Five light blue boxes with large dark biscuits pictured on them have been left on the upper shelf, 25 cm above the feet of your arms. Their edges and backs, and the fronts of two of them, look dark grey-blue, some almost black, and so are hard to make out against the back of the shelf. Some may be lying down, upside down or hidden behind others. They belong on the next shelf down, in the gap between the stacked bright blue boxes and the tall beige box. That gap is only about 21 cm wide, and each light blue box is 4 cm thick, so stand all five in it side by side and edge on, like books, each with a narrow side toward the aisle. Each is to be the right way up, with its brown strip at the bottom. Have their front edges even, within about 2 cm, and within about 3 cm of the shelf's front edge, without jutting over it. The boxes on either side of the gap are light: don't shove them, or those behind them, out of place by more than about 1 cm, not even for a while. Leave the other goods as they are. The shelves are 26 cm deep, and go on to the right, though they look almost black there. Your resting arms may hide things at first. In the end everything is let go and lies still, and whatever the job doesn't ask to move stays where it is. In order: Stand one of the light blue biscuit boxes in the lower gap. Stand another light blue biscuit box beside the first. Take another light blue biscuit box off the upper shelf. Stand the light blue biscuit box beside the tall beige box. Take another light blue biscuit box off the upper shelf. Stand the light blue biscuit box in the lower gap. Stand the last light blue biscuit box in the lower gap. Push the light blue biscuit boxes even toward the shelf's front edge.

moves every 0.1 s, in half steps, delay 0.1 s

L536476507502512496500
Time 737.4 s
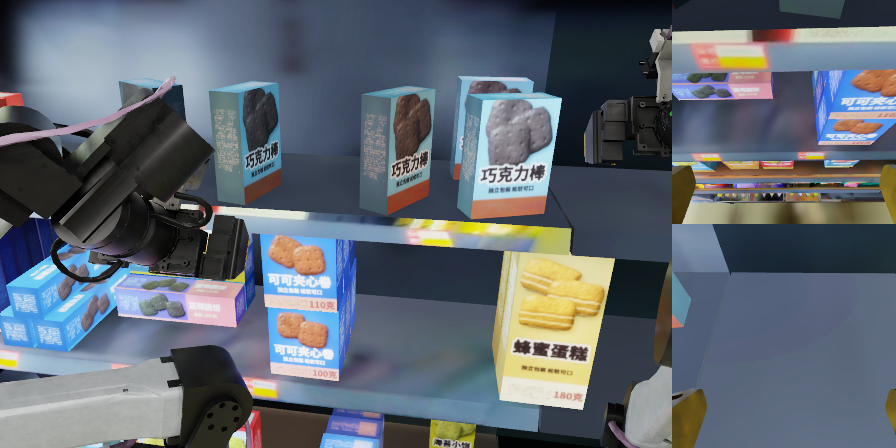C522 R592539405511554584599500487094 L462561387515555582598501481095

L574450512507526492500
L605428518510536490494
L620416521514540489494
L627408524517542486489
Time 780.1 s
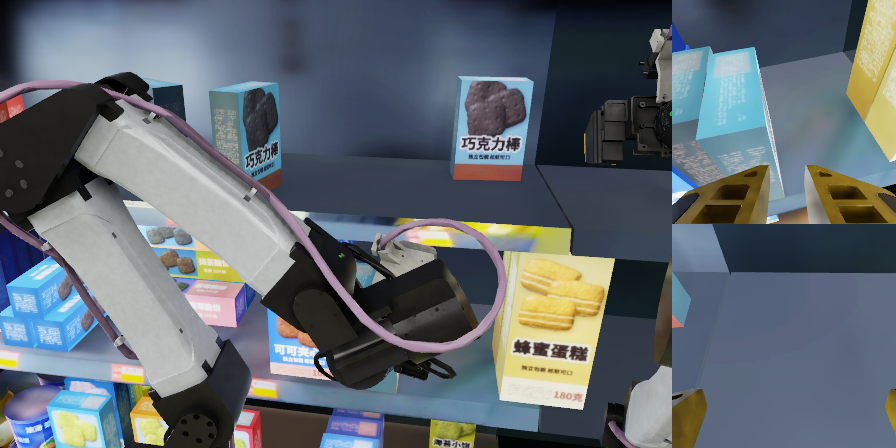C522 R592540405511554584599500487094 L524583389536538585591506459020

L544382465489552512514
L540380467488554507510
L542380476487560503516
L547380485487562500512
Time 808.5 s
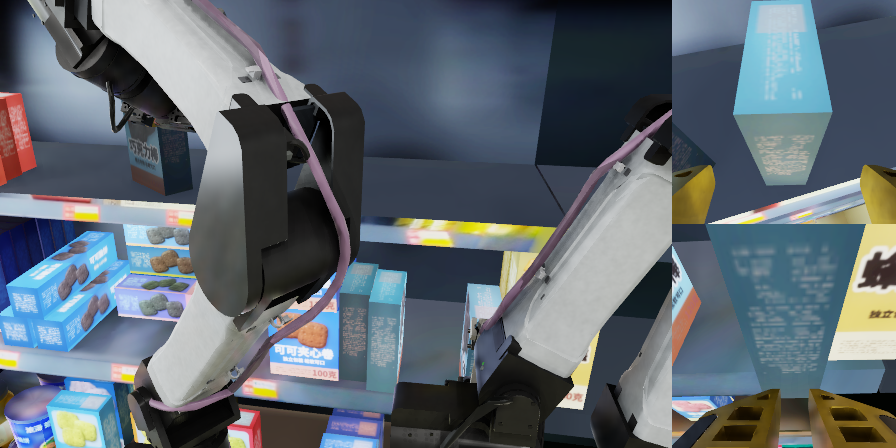C522 R547607382517541589598500481014 L469529407538550578590500456075

R498498501
R496498501
hold
hold
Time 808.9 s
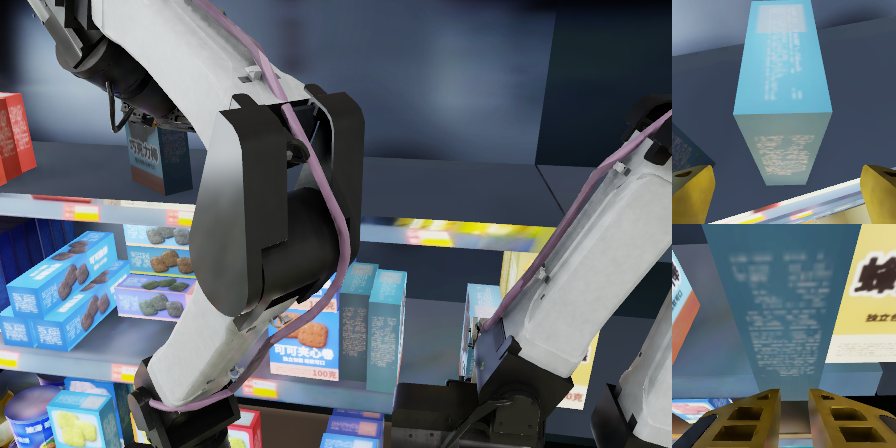C522 R547606382517540590598500481014 L469529407538550578590500456075

hold
R489496509498496501500 L495496517505492503500
R482492519500494503500 L488490533511484504500
R486494521500494503500 L495500542511484504500
R497500518500496503500 L499506547508486501500
R497506518497494500500 L498510542504490499500
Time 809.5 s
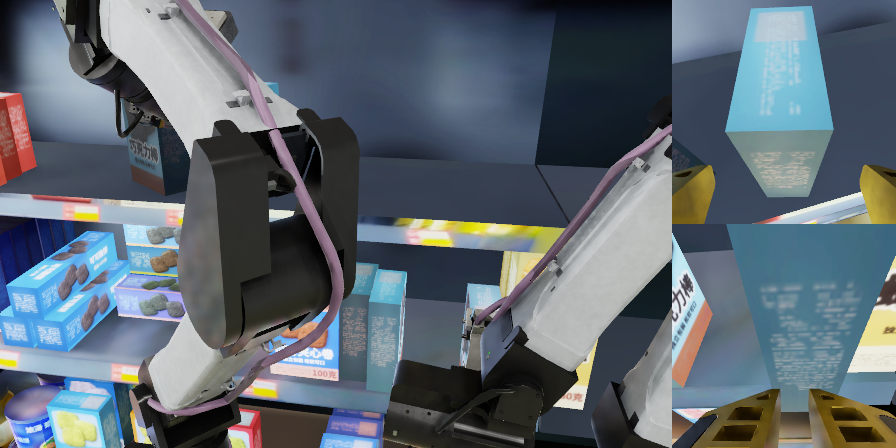C522 R545605385515540590598503482014 L471530409536548580591502458075

R490506526496490501500 L495508538503490500500
R486502534497490503500 L497506528501494502500
R484500541498488504500 L505510522501498502500
R487504538498488504500 L504506515501498502460
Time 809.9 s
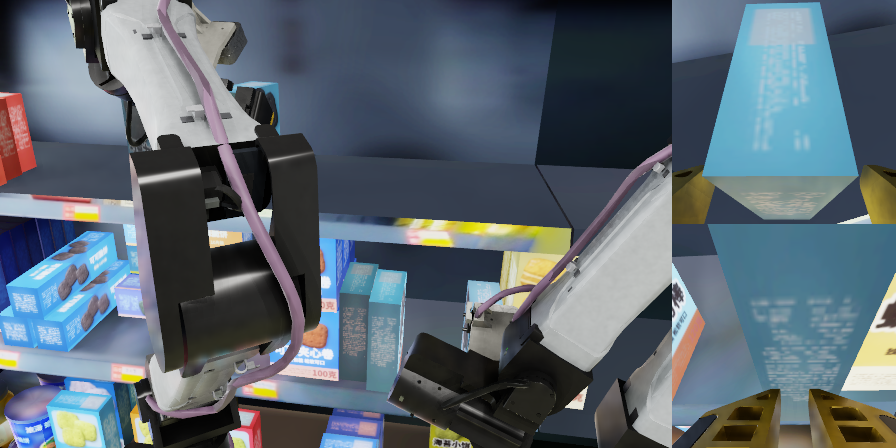C522 R546605389517540590598500482014 L473533414537548579590500457075

R492506535498490504500 L498504510503496503460
R492508525497490505500 L493496508505496503469
R492510519495492504500 L495494507505496503488
R493510513495492504500 L495496507505498503491
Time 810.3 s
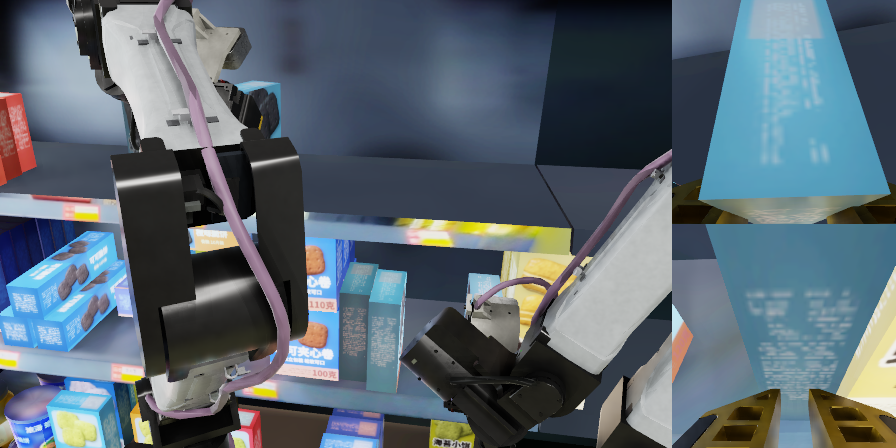C522 R548605394517540590598499481014 L473534414537548579591500458034

R496512514496494501500 L495496507504498505492
R499504498498498504500 L495486507501498502492
R503496485501502504500 L497476505497500500490
R495492478501500507500 L509468505504506499490
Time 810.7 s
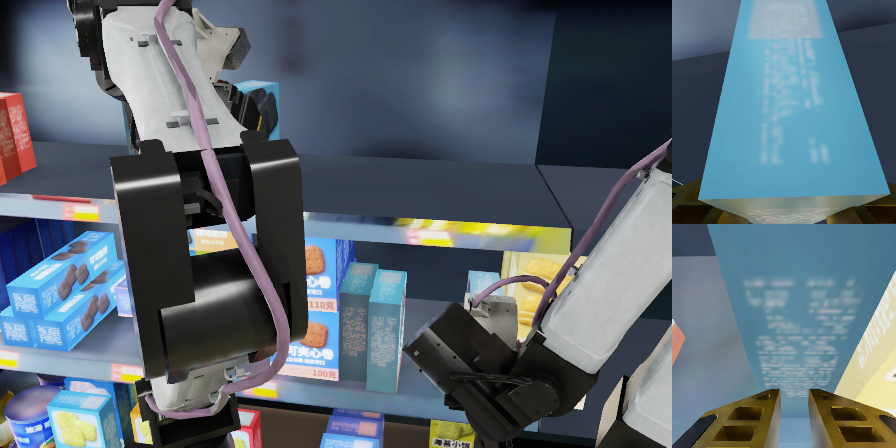C522 R549606394518541589598497481014 L473534415536548580591501459034

R491488479502500509500 L522462502516512500490
R485488484496492498500 L540468496526522500490
R483488488489482486500 L549468497531528501490
R490488488484476474500 L557474498534534498490
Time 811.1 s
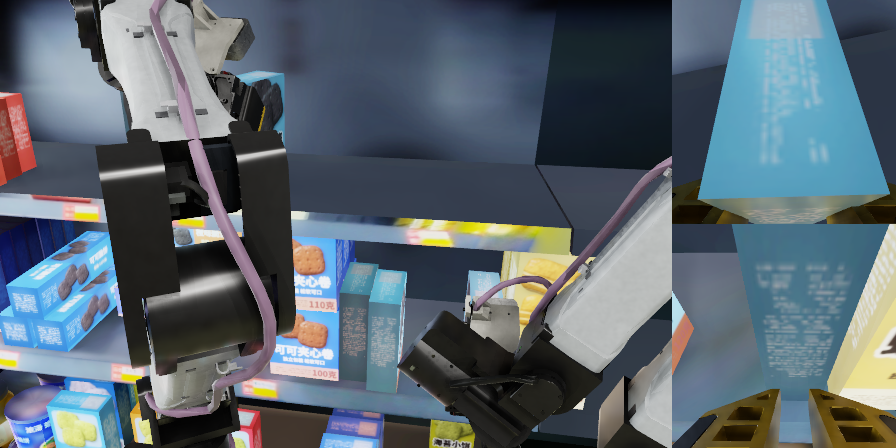C522 R548605391517541590599497483014 L475532416539545580589503454034

R493488485481472467500 L561472499537536498490
R494490479476468460500 L566470496540540499490
R495488478473464457500 L568466492543540499490
R496482475472460456505 L570460485547542498490
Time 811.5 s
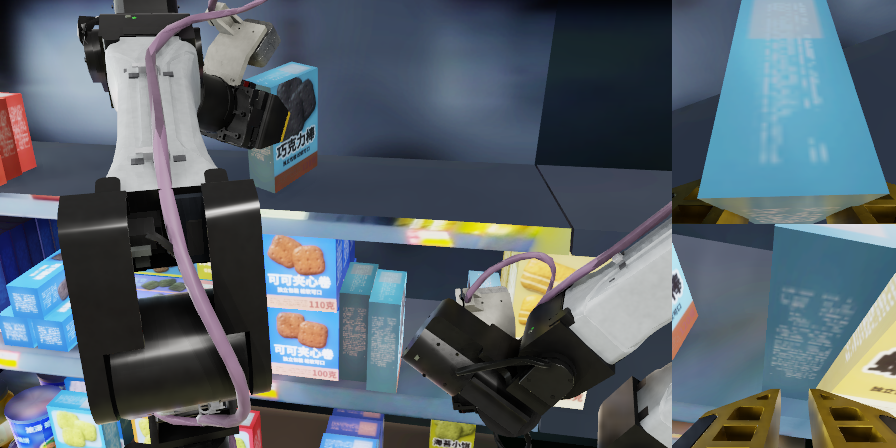C522 R548601390514544589598482494014 L484531414553533578580511441034

R494480474472458456505 L569458480548542500490
R493476472470456457511 L565460479548542500490
R493474472470456457508 L564460477548542500490
R496470470470456457512 L563464473550542498490
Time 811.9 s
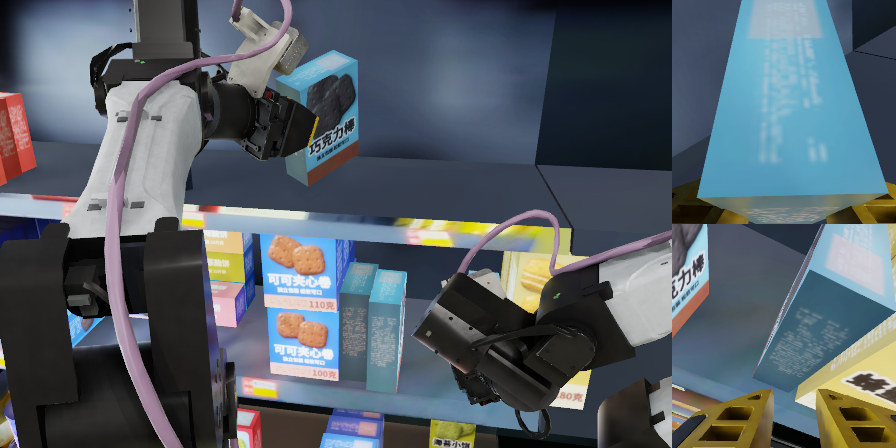C522 R548595387509550586592464512024 L495529412568518571567524429034

R498468468470454460508 L563466470550542498490
R500468464470454460512 L560468467550542498490
R502468465471452461508 L558466464550542498490
R505468462471452461512 L555468463552540497490
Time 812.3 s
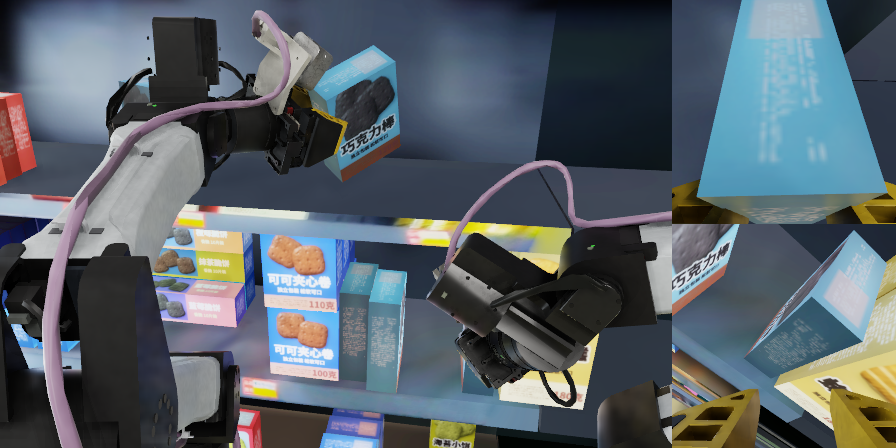C522 R548588384503558582581450532039 L505528408582505557551538423034

R507468461473452463508 L554470459552540497490
R507466461471452464512 L553474457552538497490
R508464462472452466508 L552474456553538496490
R508460462474450467512 L551482459550538495490
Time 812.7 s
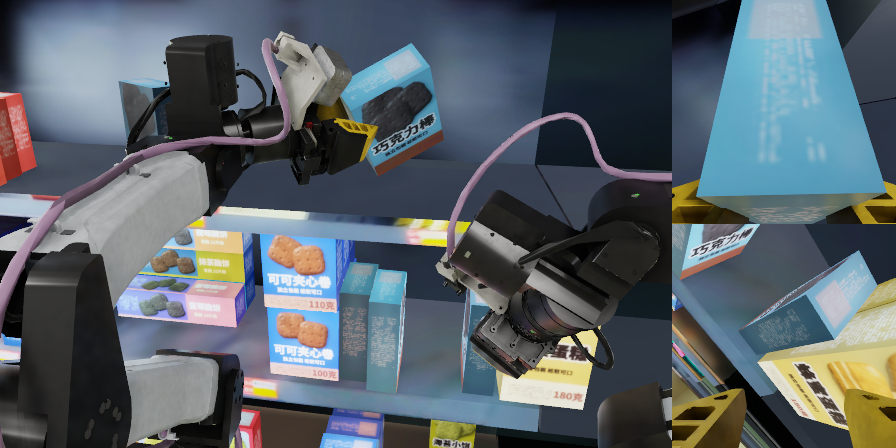C522 R550580380499565576562441552053 L514527402592494538535553423034

R510458461472450469508 L548488461547536495490
R512458464472450469512 L546490458547534495490
R511456466472450469508 L543490455549534494490
R509460470475450466510 L538496464537528495490
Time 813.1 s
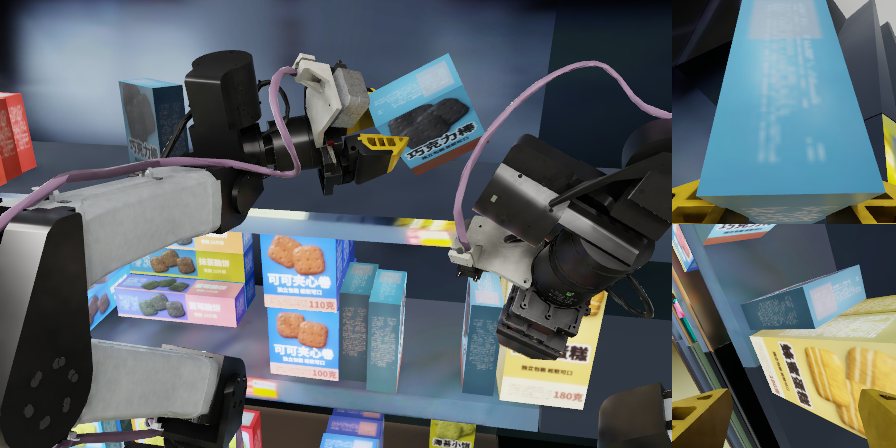C522 R553571376496573568541439568068 L522528395598487515520567428034

R506462472475448466506 L532508476523522497490
R508466478477448465500 L518506488514512499490
R509468482478450466500 L508502494509506498490
R503460485481446469500 L502496499507500499490
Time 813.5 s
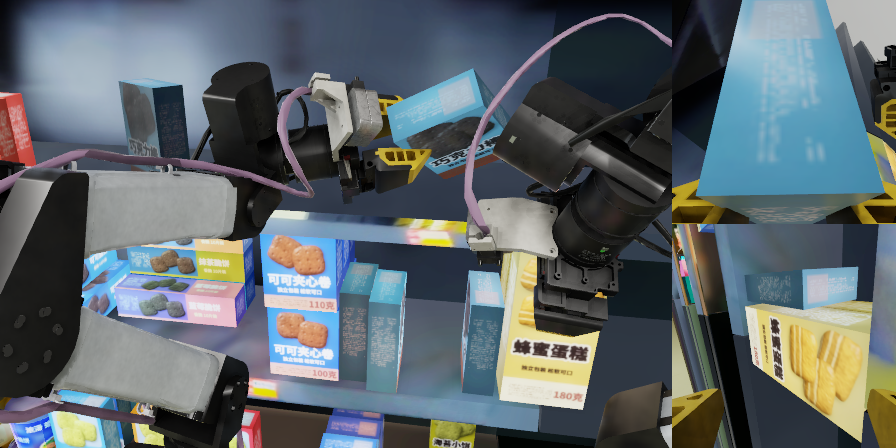C522 R556563374499579561516440578076 L527530391599486502512574433034

R497454487481442469500
R487440493485444481500
R478430495490446490500
R472426497492450499500
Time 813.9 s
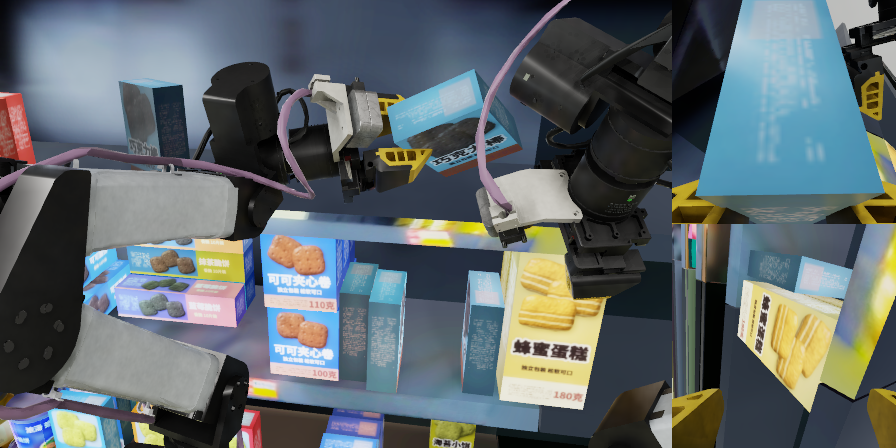C522 R559554374500583556492444582076 L527529391599485501512575435034

R463424499499456508500
R457424504503462516500
R452424508508468522500
R459444507506476521500
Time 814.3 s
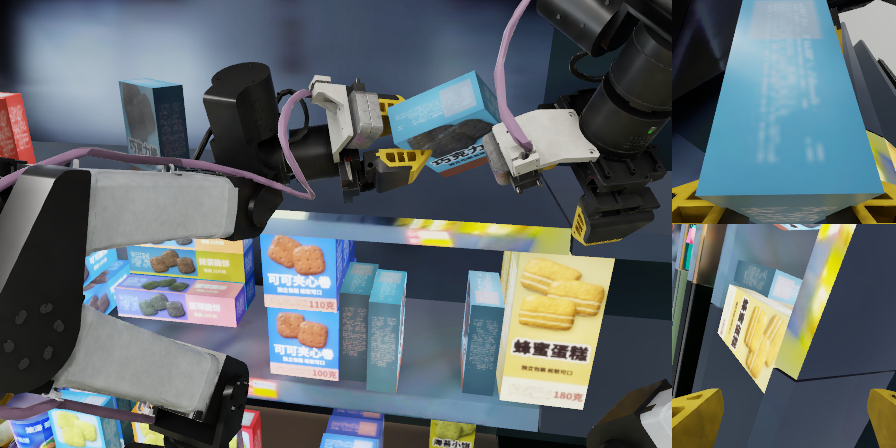C522 R556540376491582557480442579076 L527530391599485501512576436034

R452444508509476524500
R446438510511476527500 L500496500
R441426516515476531500 L500494500
R450440515514480527500 L500494500
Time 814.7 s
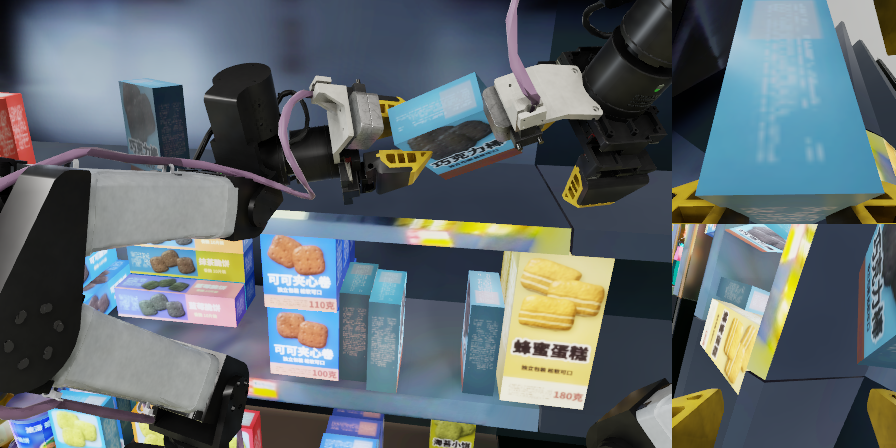C522 R553531377481578560480437575076 L527530391599486502512575435034

R449448513514482527500 L498494501
R448452511513482526500 L498494501
R446448513514482527500 L500494500
R446450513514482527500 L500496500
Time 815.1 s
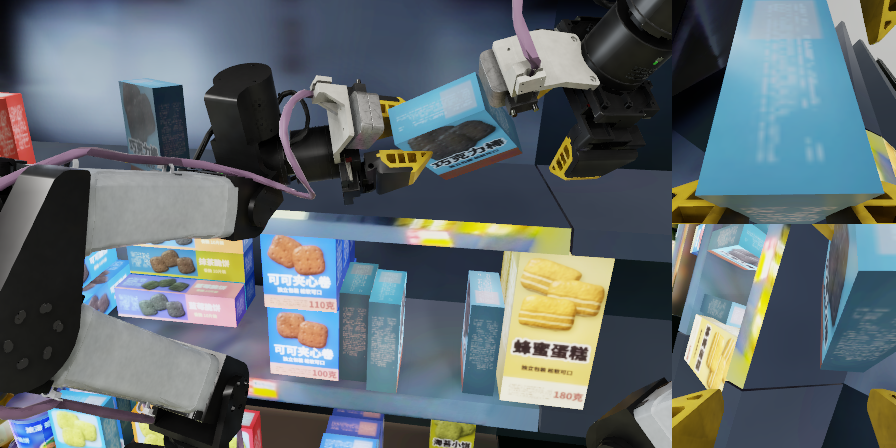C522 R550526378474574562481433572076 L528530392599486502512575435034

R449454510511484527500
R455460508512484524500
R457462507510486522500
R458464505510484522500
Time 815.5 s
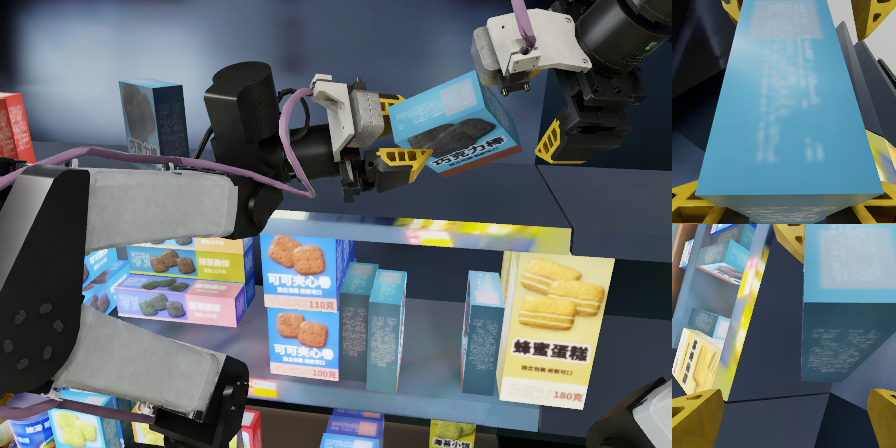C522 R547522379469571564483430569076 L527530392599486502512575435034

R457462504510484522500
R458460505510486522500
R460462504509486521500
R463466505508488519500
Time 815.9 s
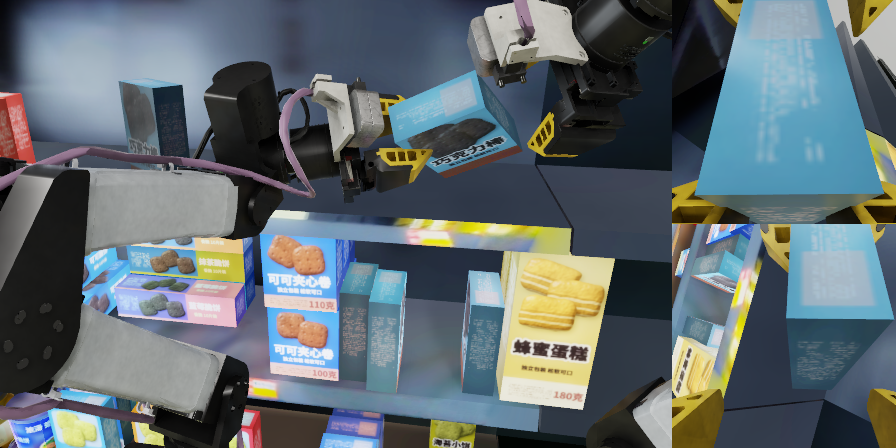C522 R545520380466569564483428568076 L527530392599486502512575435034

R467472504507488518500
R470474504507490518500
R471474503507490518500
R471474503507490518500
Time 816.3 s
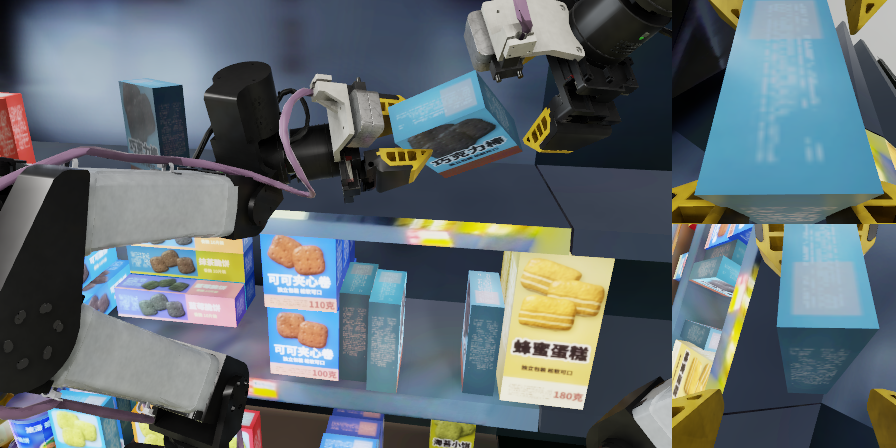C522 R544520380464568564483428567076 L527530392599486502512575435034

R476476502507492515500
R483482501504494512500
R490488500503496507500
R494494499
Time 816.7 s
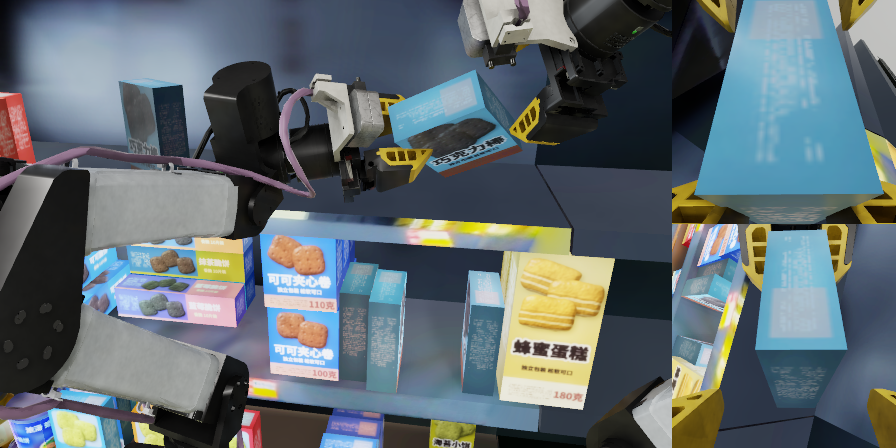C522 R541517380458564564485426565076 L527529392599486502512575435034

R500498500
R504500499
R504502499
R504502499
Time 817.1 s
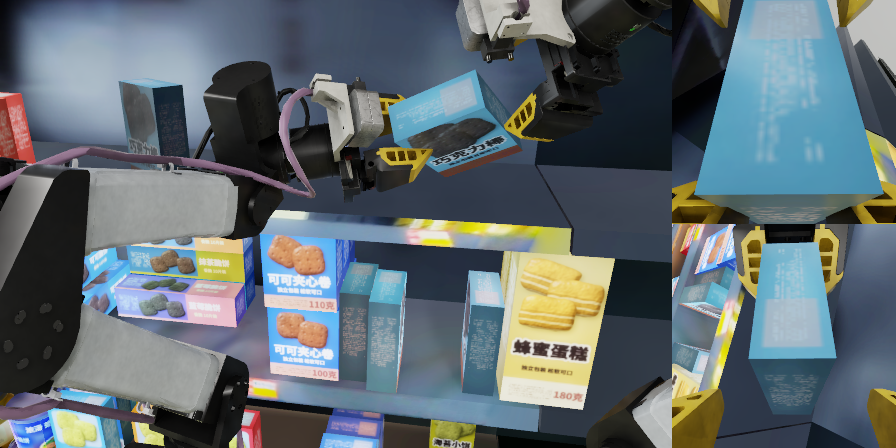C522 R540516380456563564486425564076 L527529392599486502512575435034

R504502499
R503502500
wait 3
R503504500
R503504500
R503504500
R502504499
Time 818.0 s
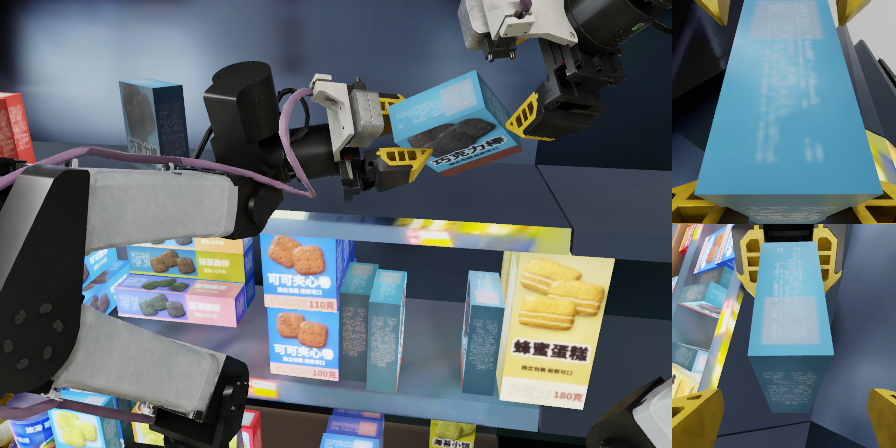C522 R540516380456563564486425564076 L527529392599486502512575435034

R502504499
hold
hold
hold
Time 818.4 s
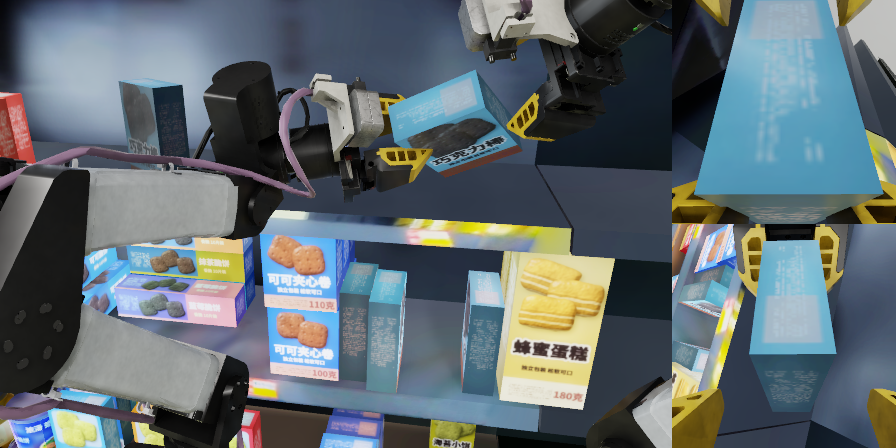C522 R540516380456563564485425564076 L527529392599486502512575435034

R490512513501494502500
R481520528505490503500
R482532538504490505500
R480530539505492506500
R482516535506494508500
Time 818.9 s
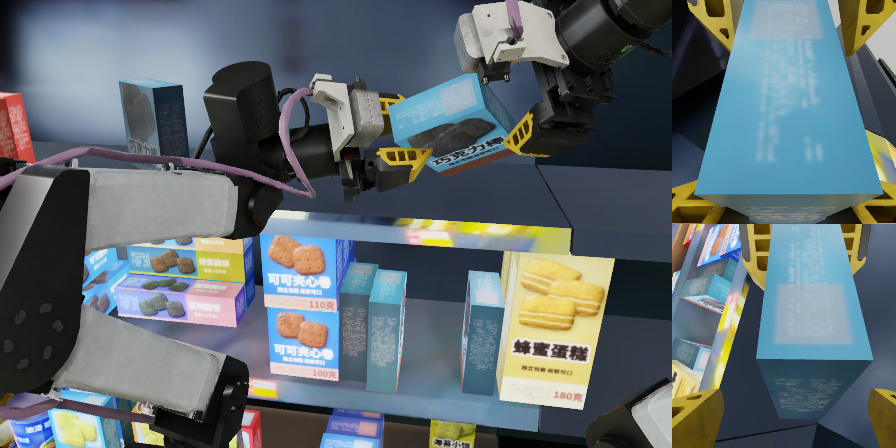C522 R541523384457565562484427566076 L527529392599486502512575435034

R483508529506494508500
R485506523505496506500
R484512518503498503500
R485510510501498502460
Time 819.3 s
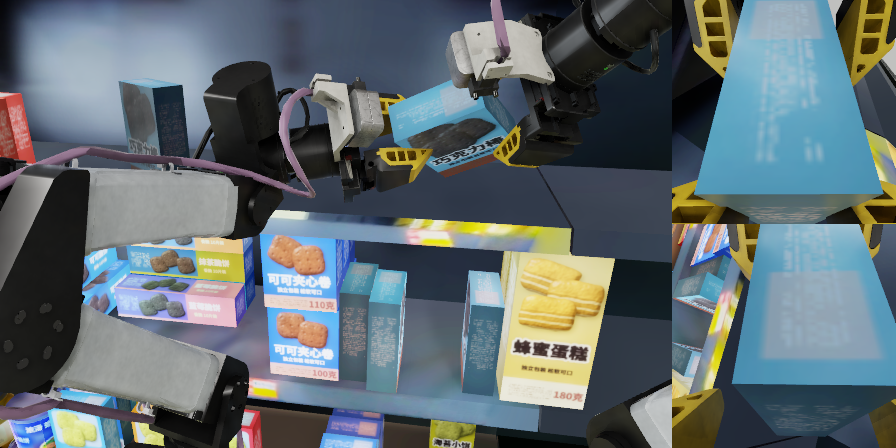C522 R540525388457565563485426566076 L527529392599486502512575435034

R489504509503498503460
R491500508503498503468
R493506501498498501487
R493506501498498501491
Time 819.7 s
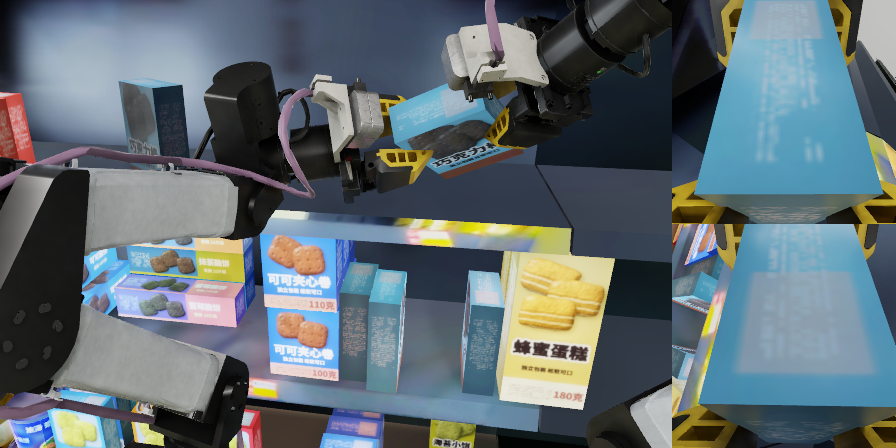C522 R540525389457564564485425565034 L528530391599486501511575435034

R493506501497498503492
R493506501497498503492
R493506501497498503492
R493506501 L500498503499500498535
R493506501 L500498503499500498535
R494502499 L500498500499500498523
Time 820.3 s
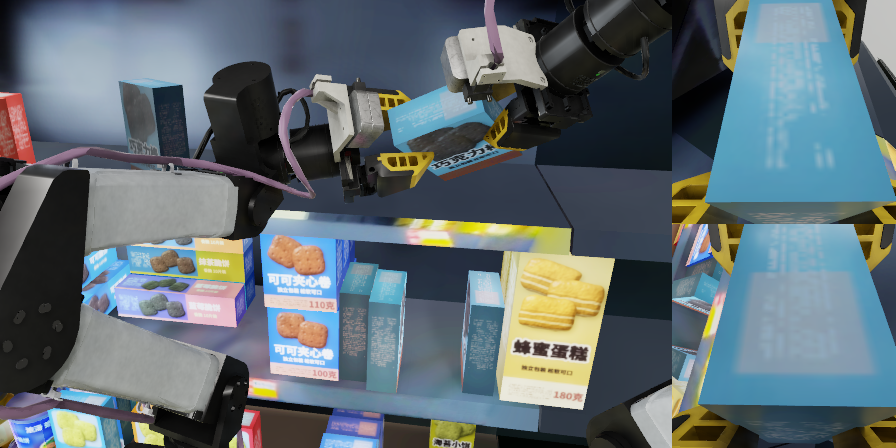C522 R539526389456564563485426565034 L527529391599485502512576436056

R500492500
R502488499 L500504497
R502490499 L502506499
R503490500 L475502482501508502500
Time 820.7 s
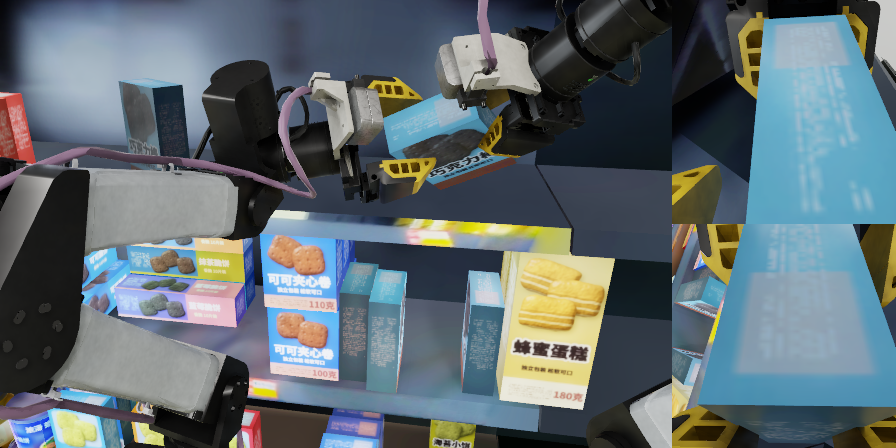C522 R538528389456566561484428567034 L527528391599484502514576436067

R503490500 L451498465505514503500
R503490500 L454500465505514503500
R503490500 L464504475504510502500
R503490500 L474510493500504503500
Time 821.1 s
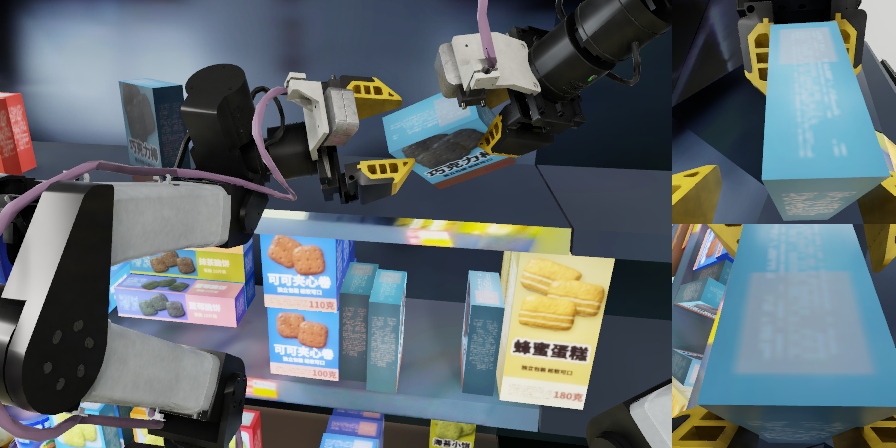C522 R538527389455566561485427567034 L521527389599483500513577438067

R498486501 L477516516492492499500
R497484503504500502490 L480514526485484497500
R497490503 L482512532479478494500
R498500504 L478514543475468492500
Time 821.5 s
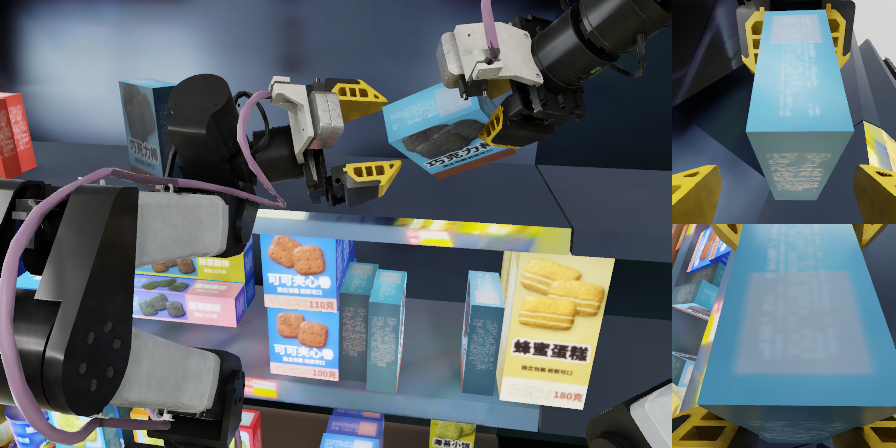C522 R538525389454563562485426565034 L518529391598483505516575436067

R498504504 L474518554467462491500
R499504506 L472520561463458489500
R498504504 L469520566462454487500
R498504504 L464520567463450486500
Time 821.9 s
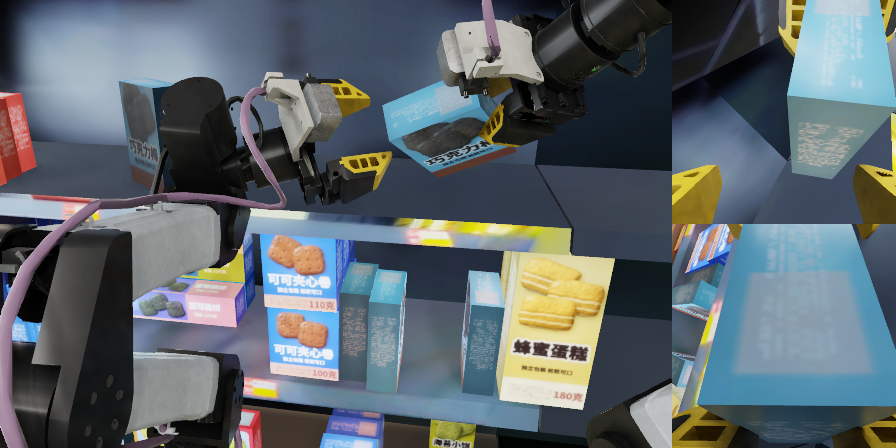C522 R538525389454563563486425565034 L514528396595479523531567433067

R498502504 L457516565463448486500
R498502504 L453516563466446486500
L449512561466446486500
L446506557467446485500
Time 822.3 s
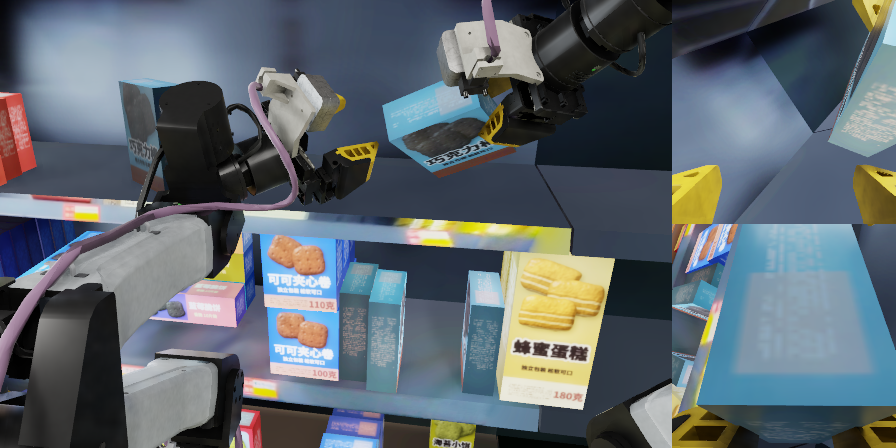C522 R538525389454563563486425565034 L509529403585477547552553433067

R503504495497516505490 L443498551470446485500
R508508488493530513490 L443492544472446484500
R500512477486538521490 L439490539472446484505
R497516471483542527490 L437494533472448484505
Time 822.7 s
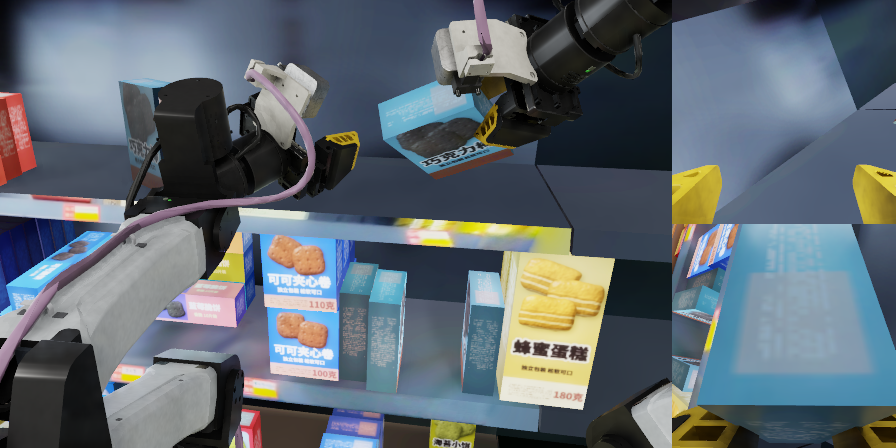C522 R537525387456563564491426567034 L502529410568479570572539442068

R490518465481546531490 L431494530473446486500
R490526465478550533490 L430496525473446486500
R492534465478554536490 L429496521475448484500
R499538467476558537490 L427496518475446484500
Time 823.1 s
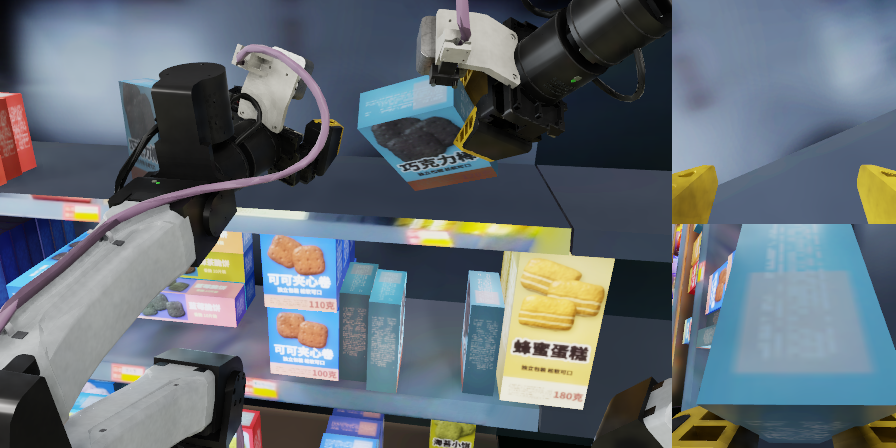C522 R530526379452561564511432573034 L493528415547485587587526458072

R502544470478560536490 L423496513476446483500
R503544475480560536490 L425494509477446485500
R505554483485560535490 L422496509477446485500
R508562491489560534490 L424500507476446486500
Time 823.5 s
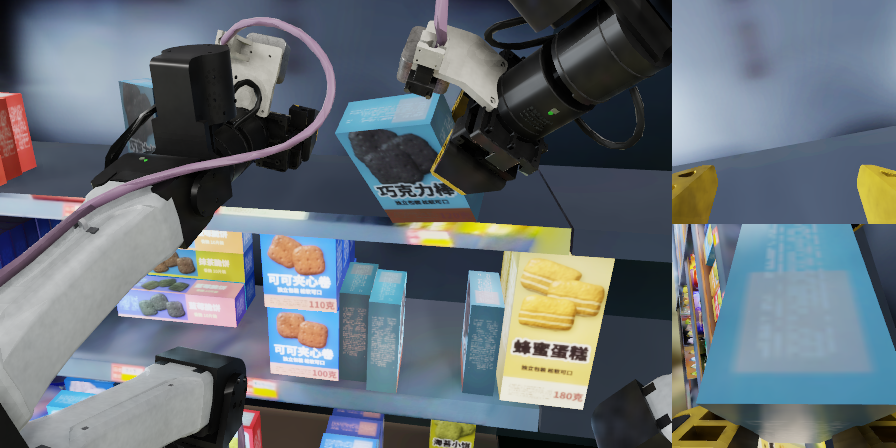C522 R525531371452560564536446576034 L483527416523492597596515478072

R511572501492562532490 L425504506476446486500
R512574506495562529490 L428506504477446485500
R516578513498562530490 L430506500479446486500
R515580516500560528490 L432506496480446485500
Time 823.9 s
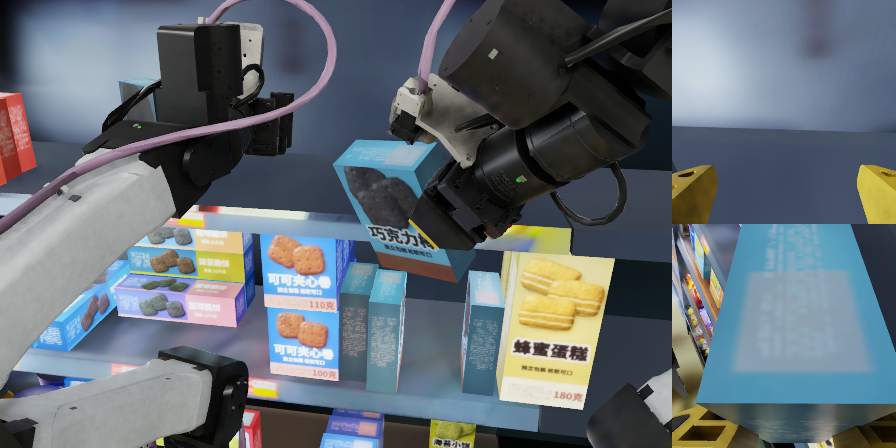C522 R523545367460558571563461567034 L472527418495504600600505505072

R518582519503560529490 L435506493482446487500
R515578519504558530490 L438506491483446488500
R516578520505558532490 L443510490484444490500
R516580520507558531490 L444512488486444488500
